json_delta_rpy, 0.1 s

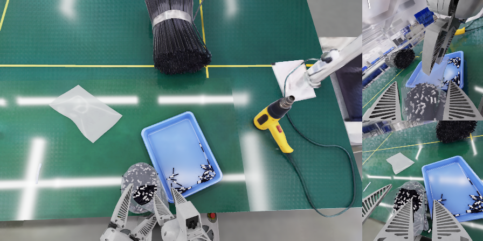R 409 -14 152, 58 33 -74, 22 -94 -25, 47. L 401 47 139, 83 -45 -33, -56 -65 -51, 119. Camera 423 -32 834, 32 -6 -95, -4 -100 5

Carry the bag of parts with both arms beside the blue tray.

{"right": {"position": {"x": 0.3, "y": -0.1, "z": 0.6}, "grip": 0.40}, "left": {"position": {"x": 0.1, "y": -0.3, "z": 0.1}}}
